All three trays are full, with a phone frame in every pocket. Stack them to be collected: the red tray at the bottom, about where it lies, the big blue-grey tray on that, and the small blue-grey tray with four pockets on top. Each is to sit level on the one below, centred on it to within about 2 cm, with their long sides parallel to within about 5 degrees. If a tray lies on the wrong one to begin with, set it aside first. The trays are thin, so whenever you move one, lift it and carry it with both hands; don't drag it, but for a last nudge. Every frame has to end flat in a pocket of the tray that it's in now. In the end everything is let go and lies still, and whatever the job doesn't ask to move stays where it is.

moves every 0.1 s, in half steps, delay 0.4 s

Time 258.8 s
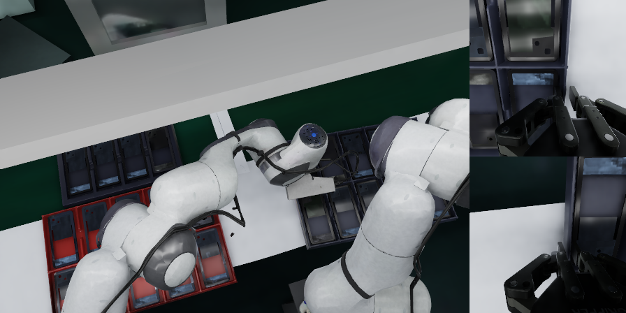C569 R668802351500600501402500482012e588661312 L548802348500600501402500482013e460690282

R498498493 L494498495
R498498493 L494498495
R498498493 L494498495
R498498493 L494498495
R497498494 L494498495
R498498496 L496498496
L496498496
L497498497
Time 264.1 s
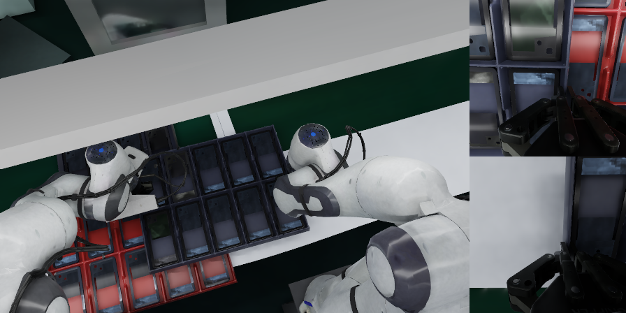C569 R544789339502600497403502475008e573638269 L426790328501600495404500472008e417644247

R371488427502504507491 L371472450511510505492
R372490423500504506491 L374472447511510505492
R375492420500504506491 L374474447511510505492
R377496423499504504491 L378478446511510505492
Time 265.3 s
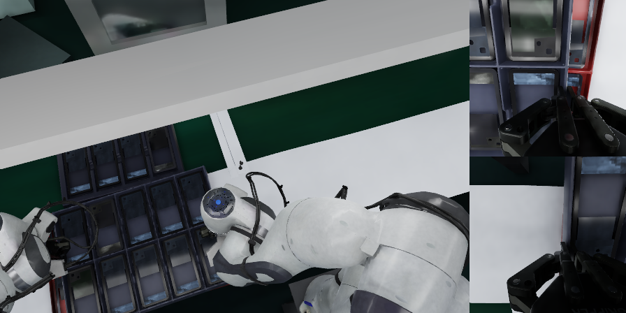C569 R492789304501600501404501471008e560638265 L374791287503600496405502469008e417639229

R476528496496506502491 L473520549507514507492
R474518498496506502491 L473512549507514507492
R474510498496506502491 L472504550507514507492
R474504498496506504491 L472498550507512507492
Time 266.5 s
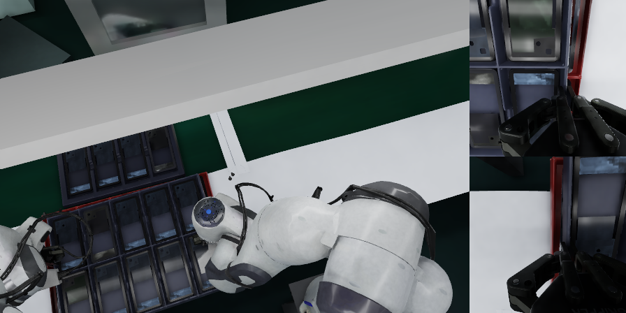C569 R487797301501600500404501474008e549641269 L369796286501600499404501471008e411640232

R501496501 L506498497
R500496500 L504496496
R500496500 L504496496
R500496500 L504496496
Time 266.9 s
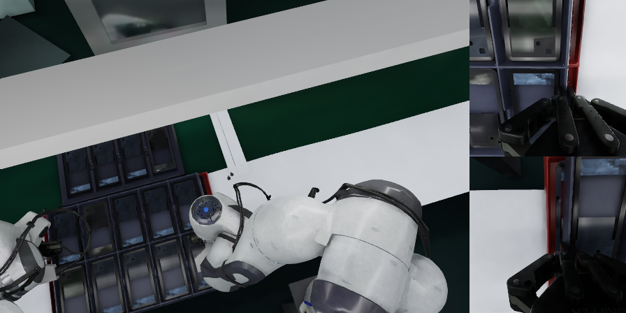C569 R486798301500600499403500474008e547642270 L367796290500600501404500474008e409641234

R500496500 L504496496
R501496499 L504496496
R501496499 L504496496
R501496499 L504496496
R501496499 L504496496
R501496499 L504496496
R501496499 L504496496
R501496499 L504498496
R501496499 L506498497
R501496499 L506500497
L504500498
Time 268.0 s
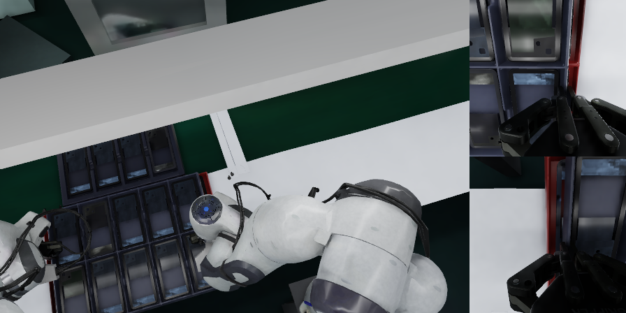C569 R486798302500600499404500474008e547642270 L367796290500600501404500474008e409641234

L504500498
hold
hold
hold
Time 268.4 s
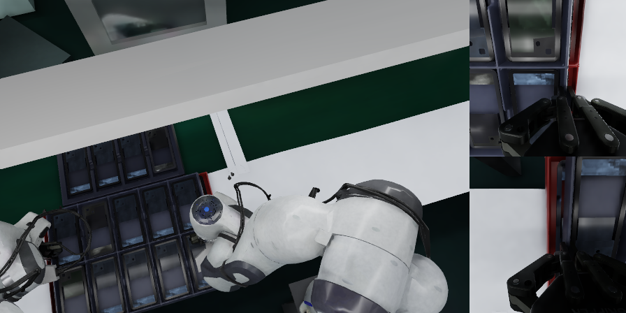C569 R486797302500600499404500473008e548641270 L367796289500600501404500474008e409641233

hold
R499498501500500500529 L501502501499500499529
R499498501500500500529 L501502501499500499529
R499498501500500500529 L501502501499500499529
R503502500500500497518 L497500503500498500520
R508508497498500496505 L492500503501498501507
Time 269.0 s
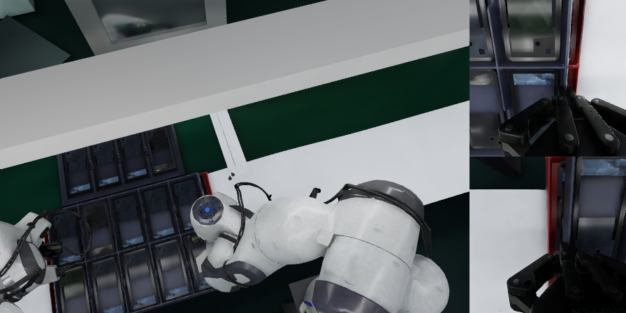C569 R486797301500600499404500473008e548641269 L367796289500600501403500474008e410641233

R510512495 L490500502
R510512495 L490500502
R510512495 L490500502
R507510498 L490500502
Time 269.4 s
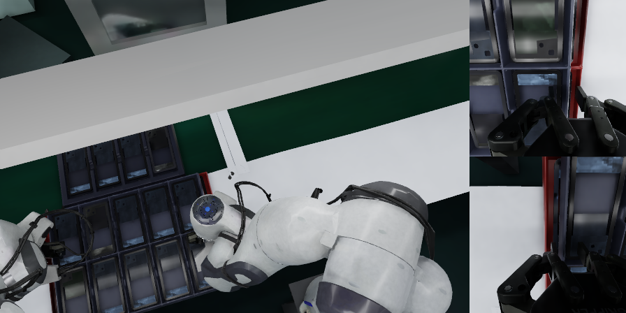C569 R485796302498600500404498473037e549641269 L369796289500600500403500475037e410641233

R504510498 L490500502
R503508500 L492500503
R500506500 L494500503
hold
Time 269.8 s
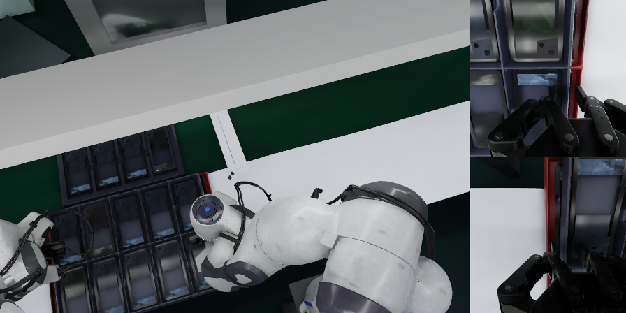C569 R486796302499600499404499473037e549641269 L369796289500600500403500474038e410641233

R494500503
R494498503
R494498503
R494498503
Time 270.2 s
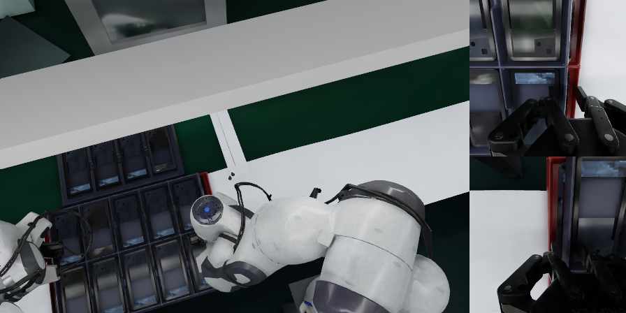C569 R487797301501600499404500473037e548641269 L368796289500600500404500474038e410641233

R494498503
R496498504
hold
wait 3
R500488500 L500488500
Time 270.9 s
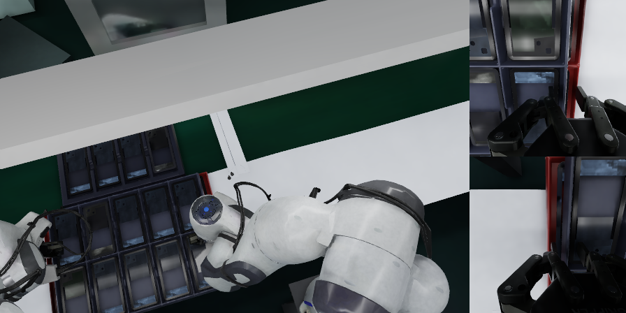C569 R486797301500600499404500473037e548641269 L367796289500600500404500474038e410641233

R500474500 L500476500
R497442509 L500446508
R496412516 L500418517
R481402559 L498408561
R466404597 L500408605
R454430633 L503434646
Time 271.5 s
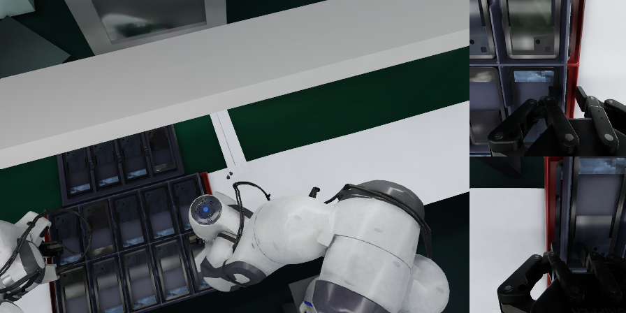C569 R485796302500600499404500473037e549641269 L367795290499600500404499474038e410640233

R444460653 L504462668500498494500
R437486660497494497500 L501490680498498493500
R430508662498494496500 L495512683497498492500
R424520662496494496500 L490526686494498492500
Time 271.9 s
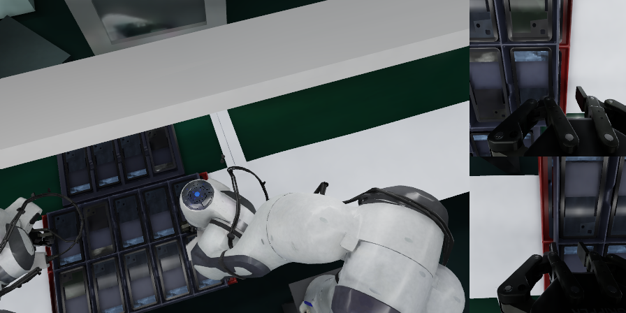C569 R480784310499600500403499475037e554640268 L364784298497600500403497475038e414639230

R420524661496494496500 L486530687494498492500
R420528658493494496506 L487536686496498493506
R418530654494494497506 L487538683497498494506
R427544629493494499507 L489550657496498496507
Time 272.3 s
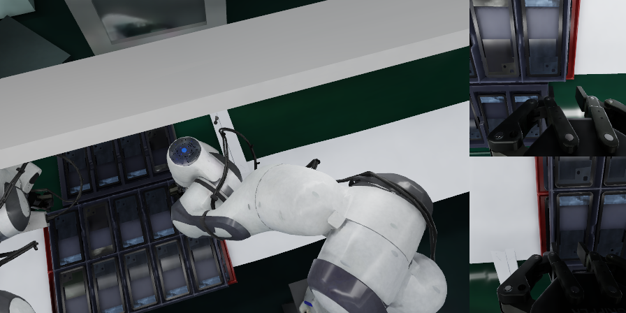C569 R472779334498600502403499476037e547643275 L362778323497600502403498474038e409643238

R434554605492494500500 L491560632496498496500
R451558567490494502500 L496562589494498497500
R464554535490494502500 L500560558
R475534509490494505500 L504540531
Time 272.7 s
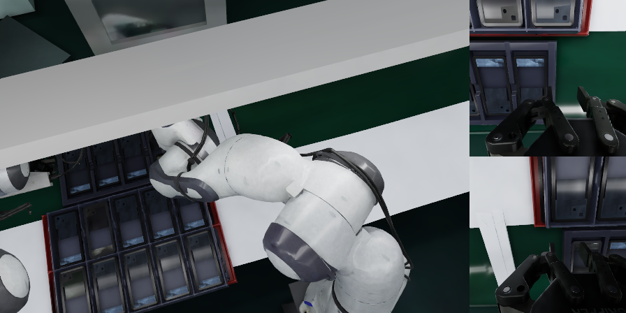C569 R462782358501600504403501476043e535652287 L360781349499600502403499474043e398652254

R480512495490496505500 L508518515
R484496491492496506500 L509502508
R486490489492496506500 L511494505
R488492486492496506500 L513494504
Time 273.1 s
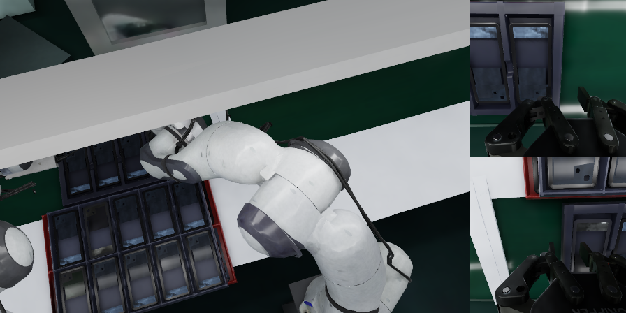C569 R457791371503600504403503475044e526662296 L358790362499600501404500474044e393663266

R490492485492496506500 L514496502
R491494486492496506500 L513498501
R494494489494496503500 L508498500
R497494492
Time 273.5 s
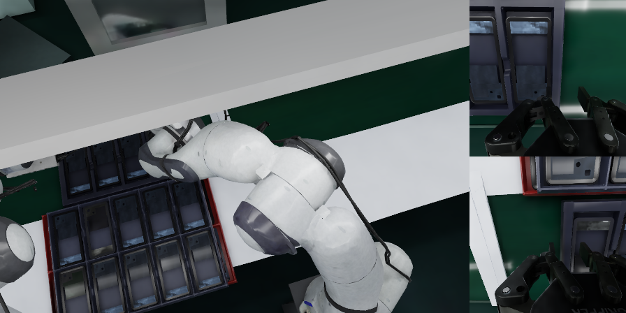C569 R456792372502600504403503475044e525664298 L357792363499600501404500473044e392665267

R500496494
R503496497
R504498498
R503498500
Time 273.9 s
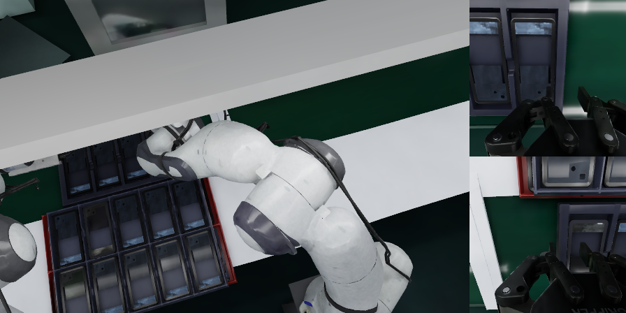C569 R454792370500600501404501473044e525664297 L359791364500600499404499473044e393665268

hold
hold
hold
hold
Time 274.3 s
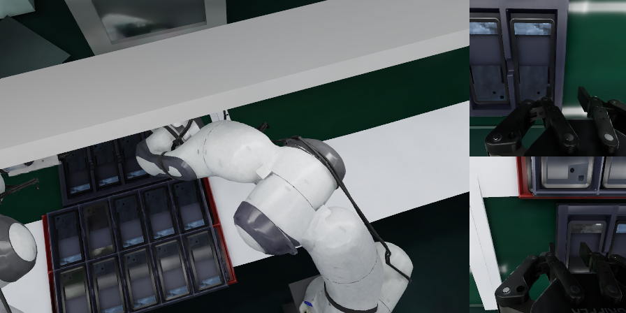C569 R454792370500600500404500473044e525663298 L359791363499600499404499473044e393665268

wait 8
R503510503 L500510506
R502520507 L500518511
R499530510 L500530514
R498538514500502500500 L499540518501502499500
R493544516 L499546518
R491546516 L496548521
R486544517 L495544520
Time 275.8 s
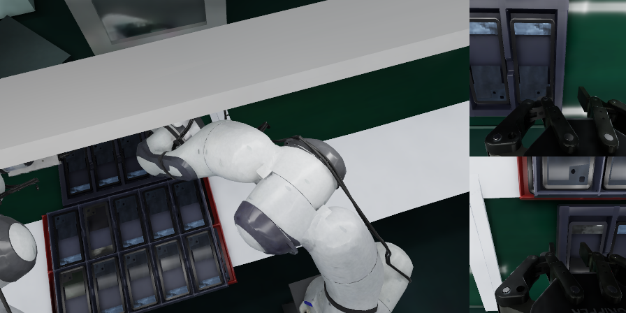C569 R455792370500600500404500473044e525664298 L359792363499600499404499473044e392665268

R484540517 L493540519
R482536519 L492536517
R481532518 L491532516
R479528519 L491530516
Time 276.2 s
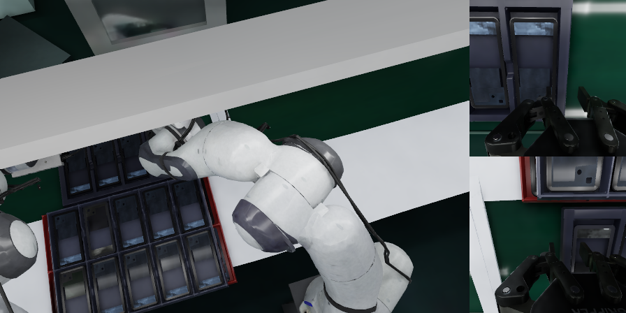C569 R457796369502600499404501473044e524665299 L359796364501600498404500473044e392667269

R479528519 L491528516
R481526520 L492526514
R481526520 L490524513
R481524520 L490524513
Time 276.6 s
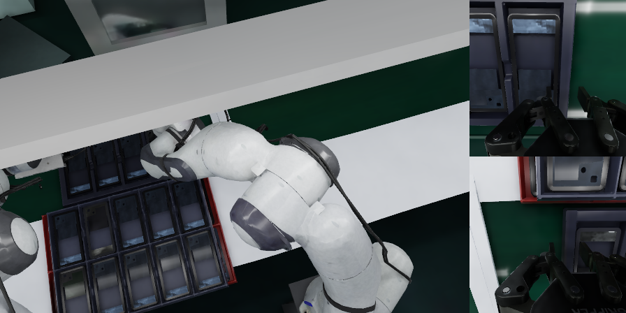C569 R457799369502600499404502473044e523666300 L360799364501600499404501473044e391669271

R479524519 L489522514
R478520520 L489520514
R478518520 L490518513
R478516520 L490518513
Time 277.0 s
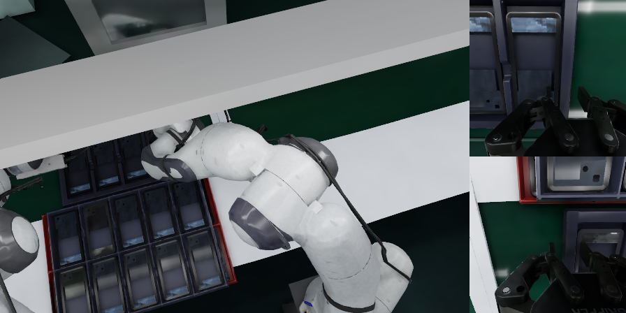C569 R457801369502600499404502474044e523667300 L360801364502600499404501473044e390670271

R479516522 L490516513
R479516522 L492514512
R482516519 L495510509
R488512513 L496506504
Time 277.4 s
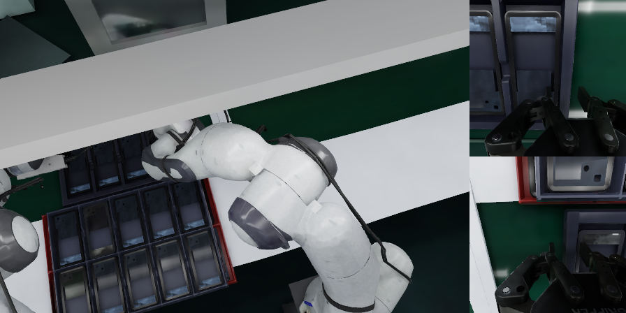C569 R457802369502600499404502474044e523668300 L360802364502600499404501473044e390670272

R493506507 L496500502
hold
hold
R503500497
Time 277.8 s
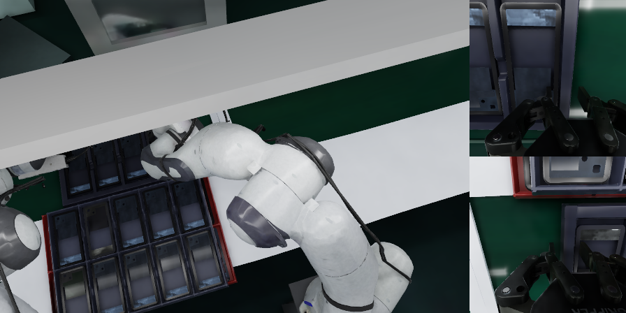C569 R455803371501600500403501474044e522669301 L359804366501600500404501473044e390672273

R504500496
R504500496
R504500496
R504500496
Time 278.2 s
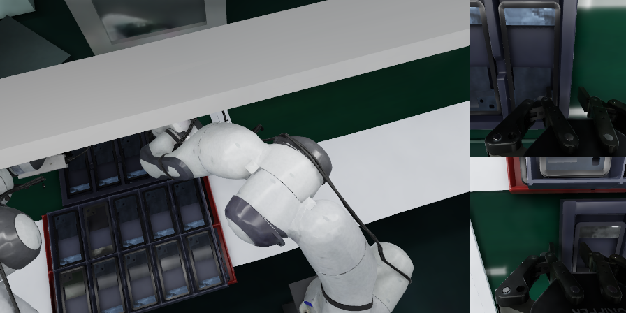C569 R454804372500600500404500474044e521670302 L358804366500600500403500474044e390672273

R504500496
R504500496
R504500496
R504500496
R504500496
R503500497
R503500497
R503500497
R503500497
R503500497
R503502497 L500502497
R503504497 L500506497
R503508497 L500508497
R503510497 L501510499
R503510497 L501510499
R503510497 L501510499
R503510497 L501510499
R503510497 L501510499
R503510497 L501510499
R503510497 L501510499
R503510497 L501510499
R503510497 L501510499
R503498497 L501498499
R503488497 L501488499
R503488497 L501488499
R503490497 L501488499
R503490497 L501490499
R503490497 L501490499
R503492497500500500493 L501490499500500500493
R503492497500500500493 L501492499500500500493
R501494499500500500489 L501492499500500500489
R501496499500500500495 L500494497499500499495
R499496501500500500489 L500496497500500500489
R500498503500500500493 L500496497499500499493
R499498504500500500467 L500496497499500499466
R500500503500500500473 L500498494499500499473
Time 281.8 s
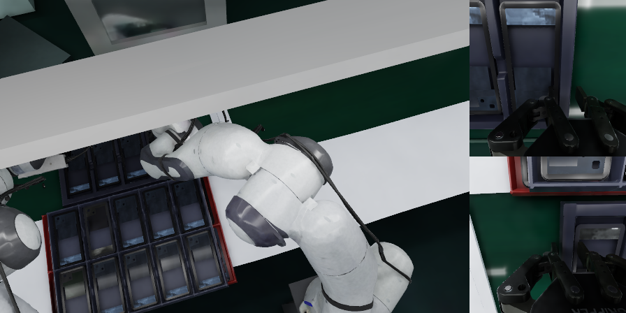C569 R454803371500600500404500474035e521670302 L359803366500600500403500474036e390672273

R500500503500500500474 L500498494499500499474
R500500503500500500480 L501498496499500499480
R500500503500500500480 L501500496499500499480
R500500503500500500480 L501498496499500499480
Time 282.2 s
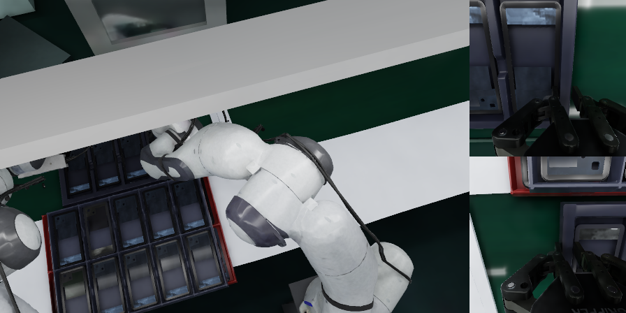C569 R454803371500600500404500474023e522670302 L359803366500600500403500474023e390672273

L501498496
L501498496
L501498496
L501498496
L501498496
L501498496
L501498496
L501498496
L501498496
L501498496
L501498496
L501498496
R499488501 L500488497
R500476500 L500476500
R500450500 L500448500
R499424501 L499422501
R504398479 L505394480
R511380456 L512376459
R526398409 L526394412
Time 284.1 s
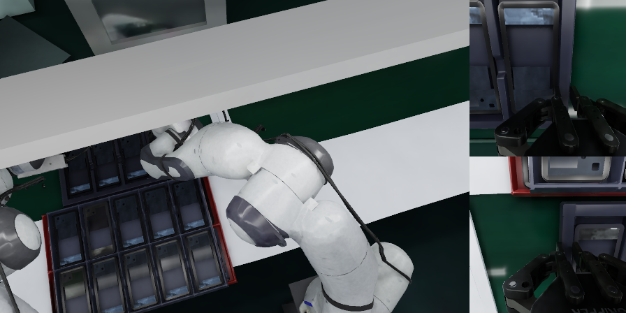C569 R455803371500600499404500473020e522669301 L359803366500600499403500474020e390671273

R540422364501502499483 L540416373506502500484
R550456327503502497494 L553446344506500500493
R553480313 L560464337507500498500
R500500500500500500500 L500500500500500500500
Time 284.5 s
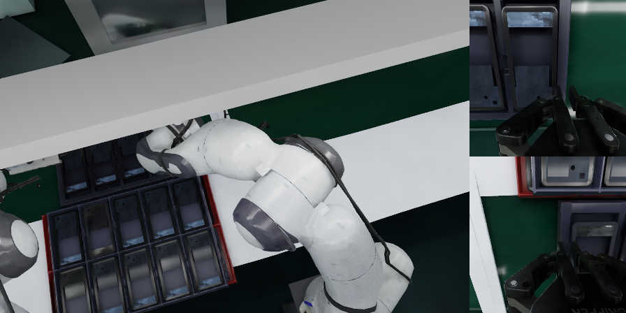C569 R454791370499600499404499473011e526663298 L358791363499600498403499474012e393665268

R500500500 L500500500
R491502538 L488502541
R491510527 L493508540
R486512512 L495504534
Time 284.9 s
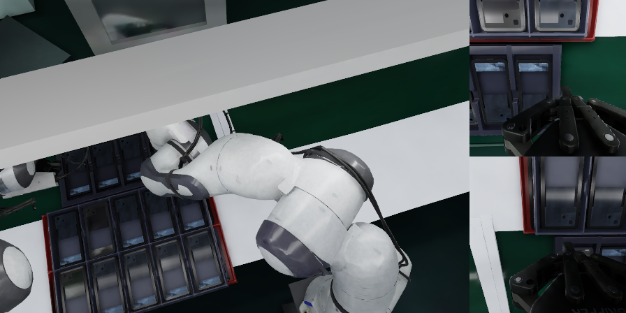C569 R459783350500600496404499472000e533653288 L363785342500600496403499474000e398653256

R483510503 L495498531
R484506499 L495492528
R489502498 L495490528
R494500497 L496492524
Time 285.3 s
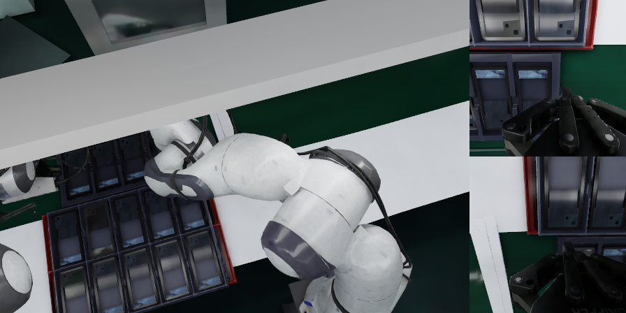C569 R460783352499600497404498473000e535652287 L363786341500600495404499474000e399652255

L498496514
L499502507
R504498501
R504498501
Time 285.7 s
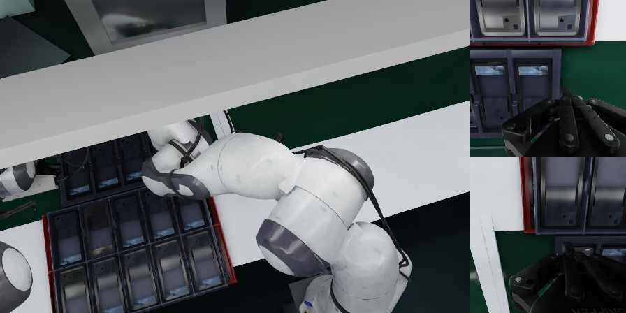C569 R458784352499600497404498472000e533653288 L362786344500600496403499474000e398653256

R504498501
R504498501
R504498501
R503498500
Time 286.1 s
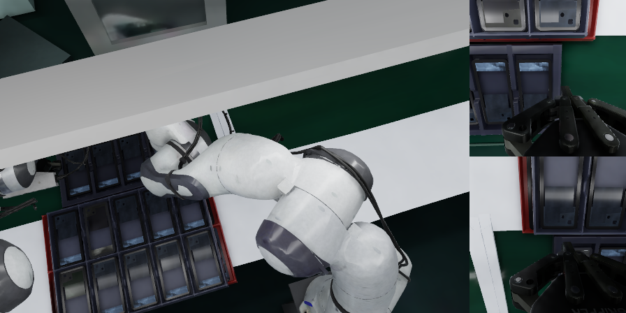C569 R458784352499600497404498472000e533653288 L362786345500600497403499474000e398653256

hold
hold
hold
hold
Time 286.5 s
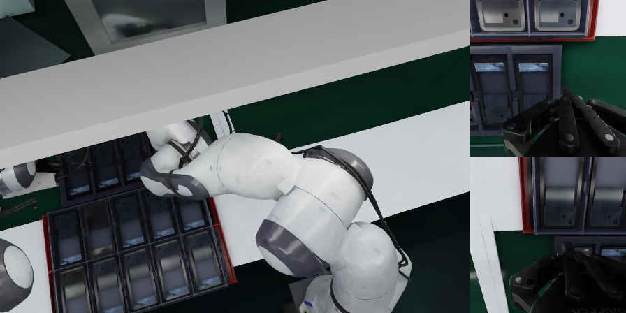C569 R458784352499600497404498472000e533653288 L362786345500600497403499474000e398653257

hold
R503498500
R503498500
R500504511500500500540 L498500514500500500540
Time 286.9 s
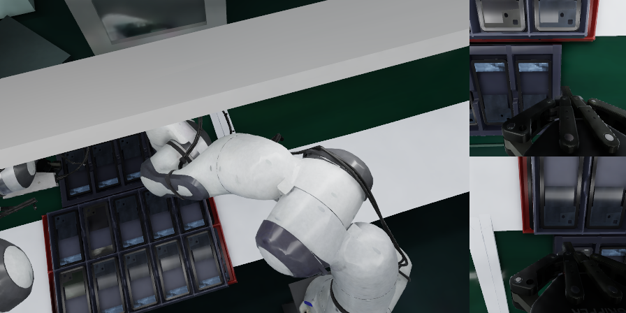C569 R458784352499600497404498472000e533653288 L362786345500600497403499474000e398653257

R496508524500500500540 L494504527501500499540
R487520548501500499540 L489512558501500499540
R477532571501500499531 L484524581501498499532
R470546587503498497517 L483538597503498497520
R467558593503498497505 L479548601503500497508
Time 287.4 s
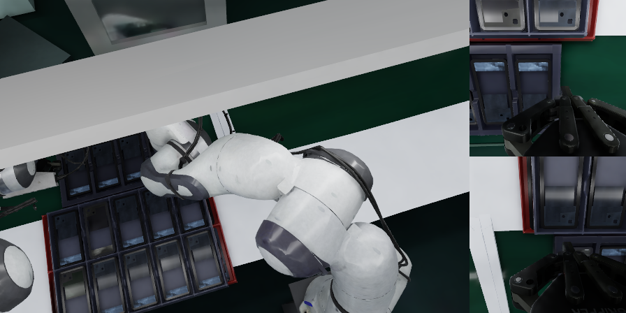C569 R458784352499600497404499473006e533653288 L362786346499600497403498474006e398654257

R470566587 L479554590
R474568577 L478556578
R479568560 L483556558
R483564547500494500500 L487554543
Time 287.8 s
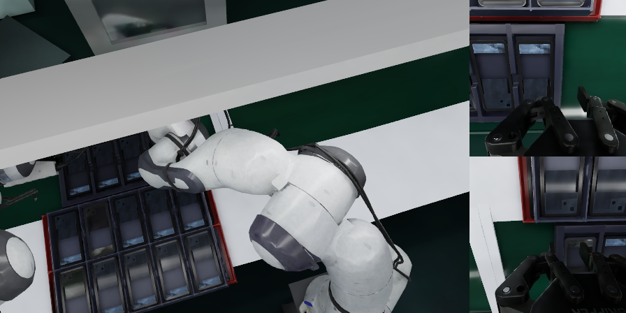C569 R457785360500600498403499474044e530656291 L361786356499600500403499474044e396658262

R488558533500494500500 L491550524
R491554524501492501500 L492546514
R492548520500492503500 L493540507
R493544519502494504500 L495536506
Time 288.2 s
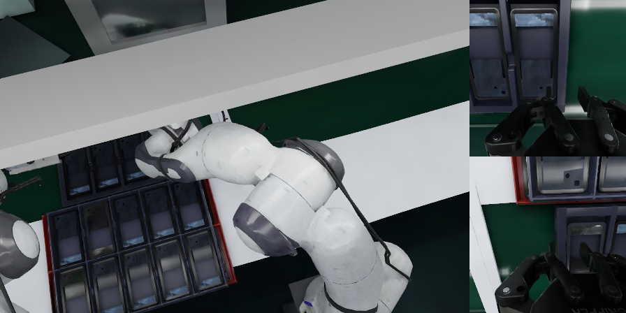C569 R454793368501600499403501476044e524664297 L358793366500600500403500474044e393667270

R492540517502494504500 L495532506
R492538517502494504500 L495530509
R492534517502494504500 L495528509
R491532519502494504500 L495526509
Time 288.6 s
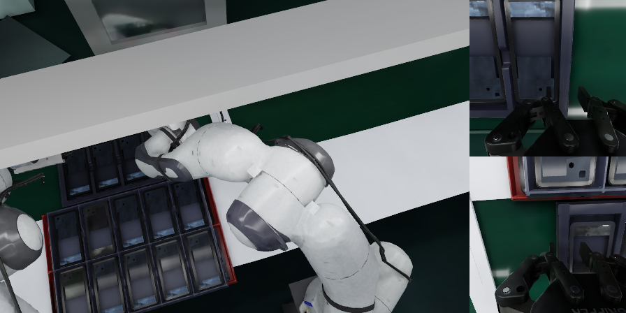C569 R453799370503600499403502476044e522668300 L358800368500600499403500474044e391671273

R489530517502494504500 L495524509
R491530516500494506500 L495522509
R491528516500494506500 L495520509
R491528516500494506500 L496522507
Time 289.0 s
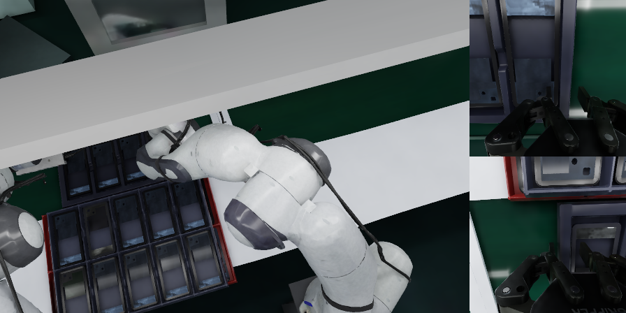C569 R454802370503600499403503476044e521670301 L358803368500600499403500474044e391673274

R491528516500494506500 L496522507
R491528516500494506500 L496520507
R492528514500494506500 L496520507
R492528514500494506500 L496520507
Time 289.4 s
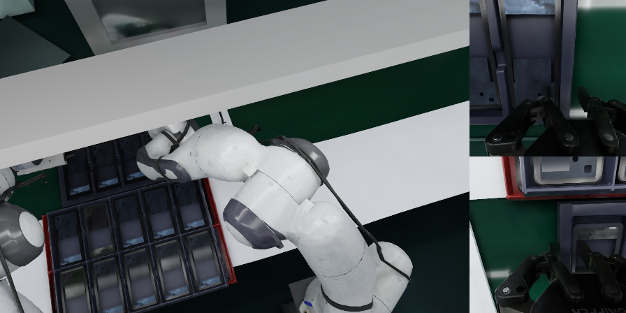C569 R453804370503600499403503476044e520671301 L358804368500600499403500474044e390674275

R495526511500496506500 L496520507
R495526509 L497520506
R496526507 L497520503
R495526506 L499520501
R496526504 L499520501
R496510504 L499506501
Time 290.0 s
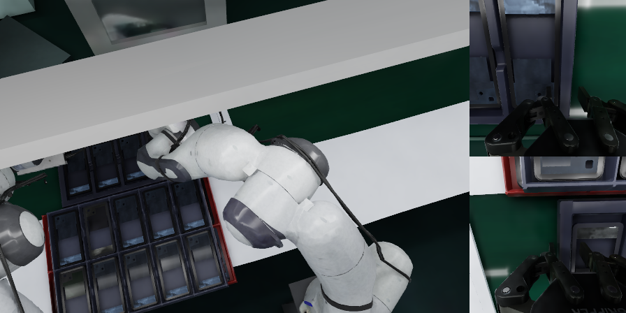C569 R453804371502600500403502475044e520671301 L358804368500600499403500474044e390674275

R496494504 L499490501
R496496504 L499490501
R496496504 L500492500
R497498503 L500492500
R497498503 L500494500
R497500503499496501494 L500494500501498499493
R496500502499496501494 L500496500501498499493
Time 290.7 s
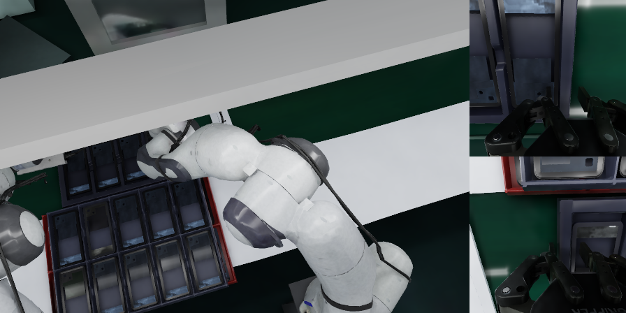C569 R453803372502600500403502475044e520671301 L357804369500600500403500474044e390674275

R497502500499496501489 L500496500501498499489
R497504500499496501495 L501498499501500499495
R500504500499498501489 L501500499501500499489
R499506501500498500493 L501500499501500499493
R499506501500500500467 L503500497501500499466
